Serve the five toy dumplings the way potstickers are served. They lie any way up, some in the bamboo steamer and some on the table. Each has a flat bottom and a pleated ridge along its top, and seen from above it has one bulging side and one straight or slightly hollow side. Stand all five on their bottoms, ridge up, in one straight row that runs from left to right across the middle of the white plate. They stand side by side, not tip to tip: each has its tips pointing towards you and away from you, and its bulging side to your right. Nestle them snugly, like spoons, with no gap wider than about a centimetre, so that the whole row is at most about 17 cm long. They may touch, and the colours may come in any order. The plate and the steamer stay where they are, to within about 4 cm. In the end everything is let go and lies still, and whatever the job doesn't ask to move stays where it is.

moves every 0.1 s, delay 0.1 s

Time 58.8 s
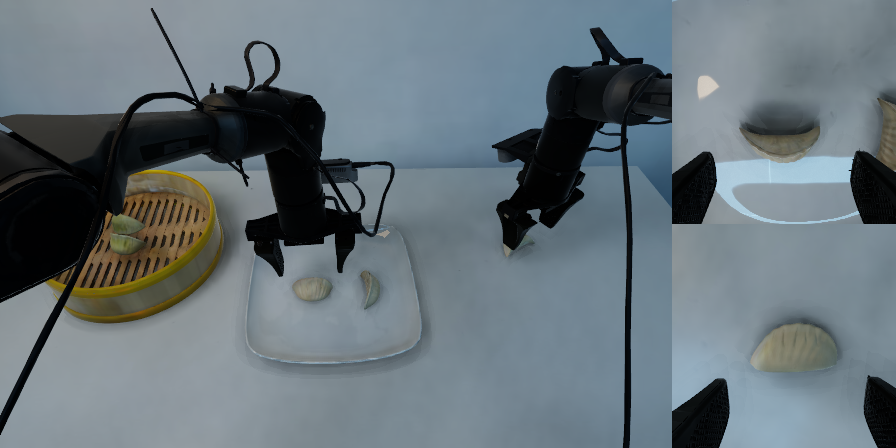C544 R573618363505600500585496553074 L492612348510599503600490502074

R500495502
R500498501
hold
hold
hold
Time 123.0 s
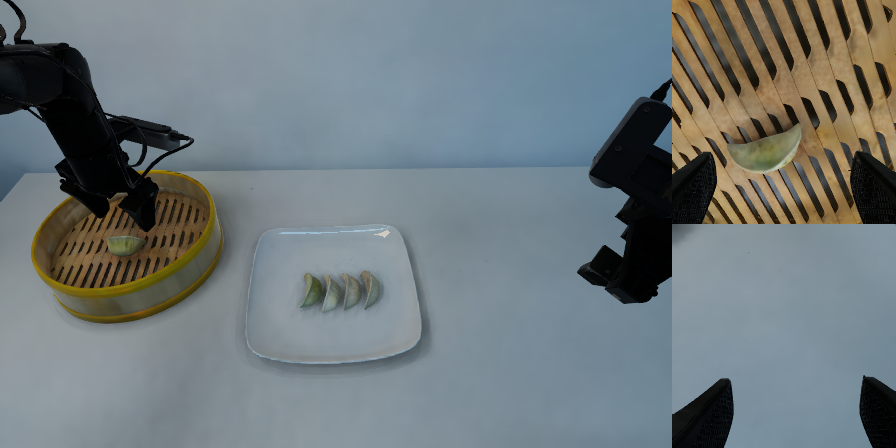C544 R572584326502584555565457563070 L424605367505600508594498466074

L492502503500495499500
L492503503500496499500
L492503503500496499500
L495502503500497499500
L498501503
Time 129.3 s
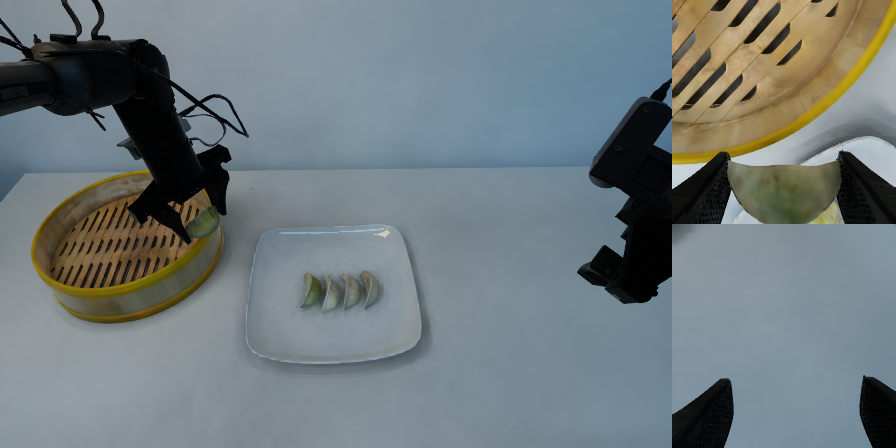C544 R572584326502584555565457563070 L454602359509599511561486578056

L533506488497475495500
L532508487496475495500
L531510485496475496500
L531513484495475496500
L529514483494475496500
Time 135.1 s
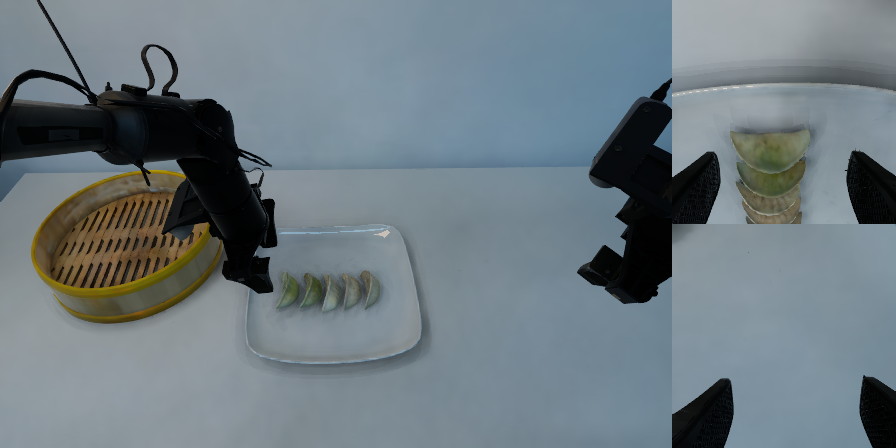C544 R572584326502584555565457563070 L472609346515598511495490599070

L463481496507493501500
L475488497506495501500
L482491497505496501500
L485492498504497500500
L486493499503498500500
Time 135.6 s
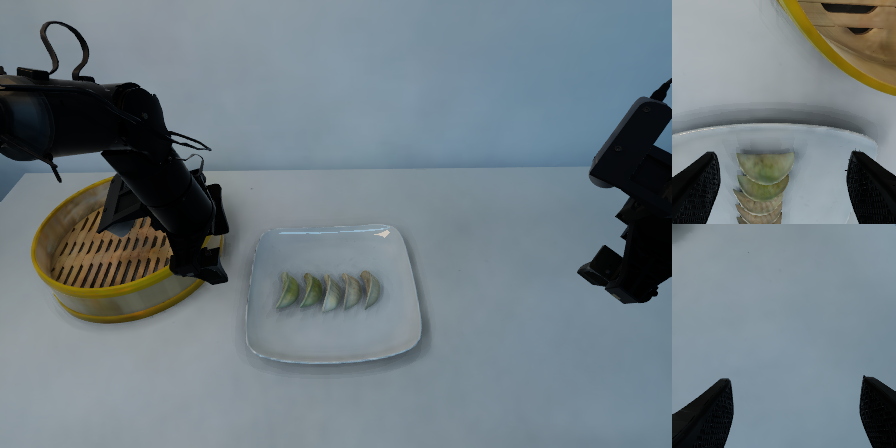C544 R572584326502584555565457563070 L459602344514597519486483597070

L490495499503499501500
L491496498503499501500
L491495497
L490495497502498501500
L489495498502498501500
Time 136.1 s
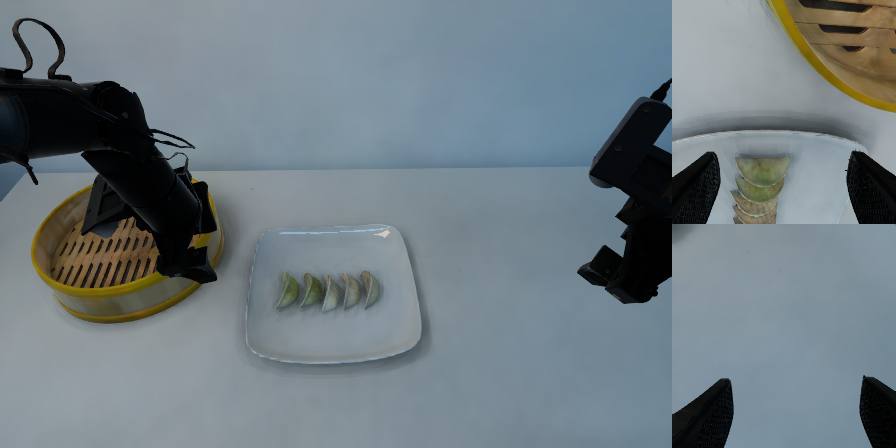C544 R572584326502584555565457563070 L456600343513597522483481597070

L492496498
L494498499
L496498499
L496498499
L496498500
L496499499
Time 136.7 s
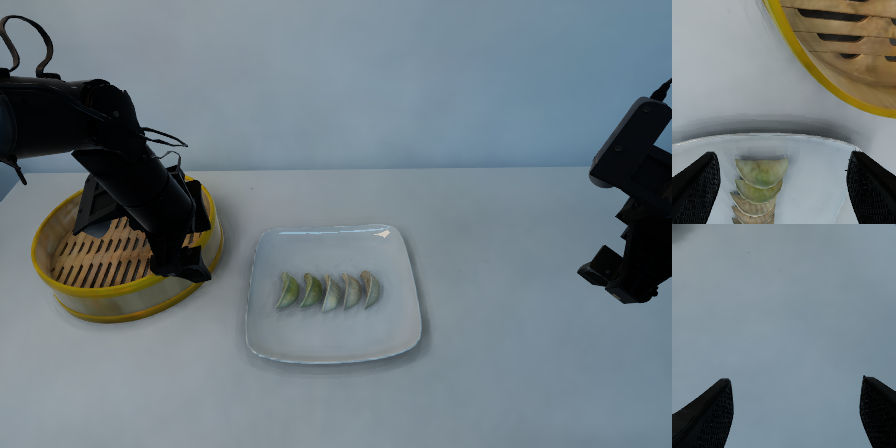C544 R572584326502584555565457563070 L455600343513597522482480596070

L497499500
L498499500
hold
hold
hold
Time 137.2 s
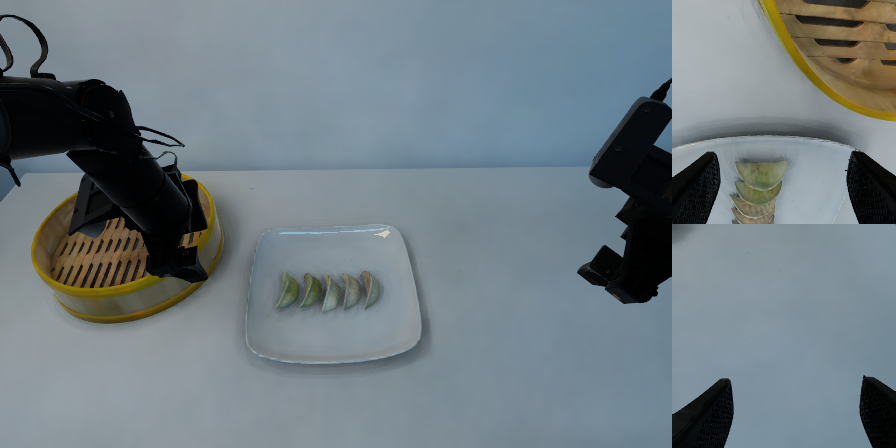C544 R572584326502584555565457563070 L454599342512597523482479596070

hold
hold
hold
hold
hold
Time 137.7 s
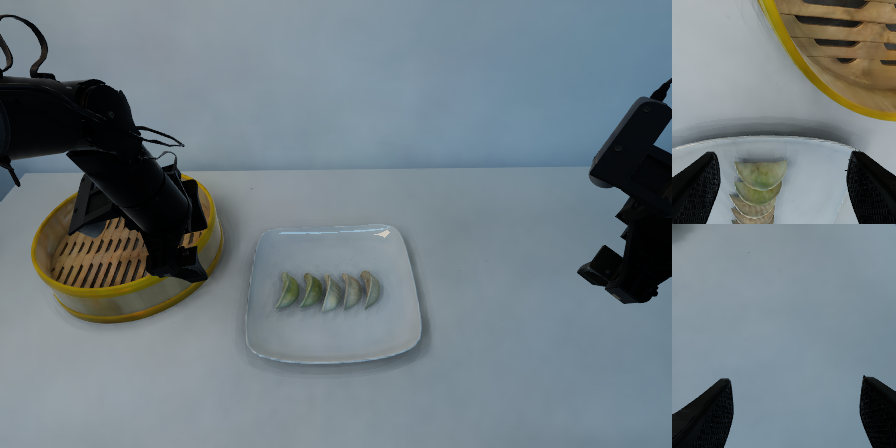C544 R572584326502584555565457563070 L454599342512597523482479596070

hold
hold
hold
hold
hold
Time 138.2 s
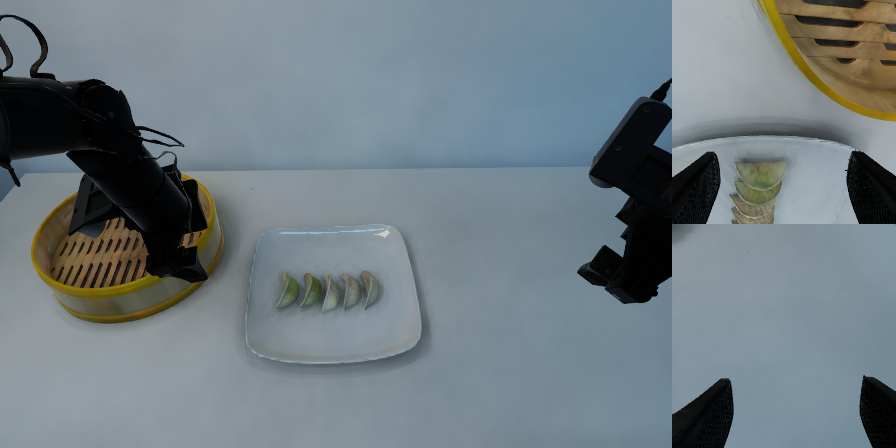C544 R572584326502584555565457563070 L454599342512597523482479596070

done
